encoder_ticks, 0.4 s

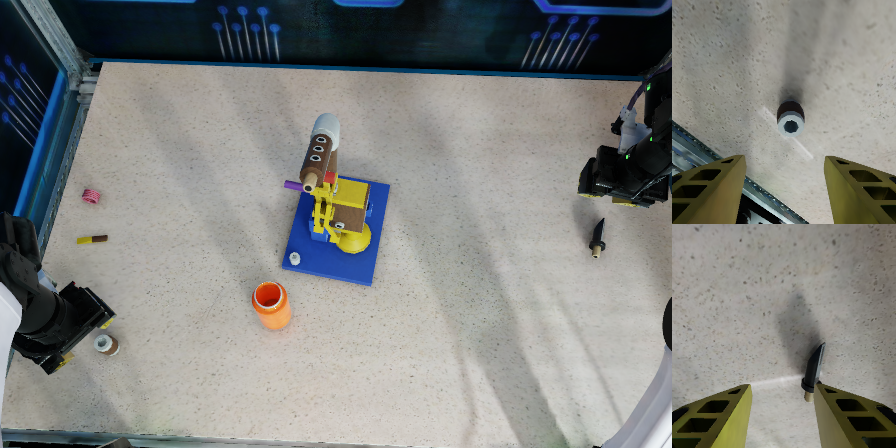R joints -10 123 110 -68 -2 2, 446 -383 98, 14 1 -99, -21 -98 -4, 39. L joints 25 76 53 -66 1 -26, 188 390 93, -1 0 -100, 77 -64 -1, 50. Camera 34 34 826, 43 1 -90, 4 -100 1
1933,3452,3295,1273,2029,2073,39,2331,2916,2647,1295,2055,1754,50

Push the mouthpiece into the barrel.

1895,3520,3360,1143,2058,2114,39,2332,2919,2647,1305,2059,1754,50
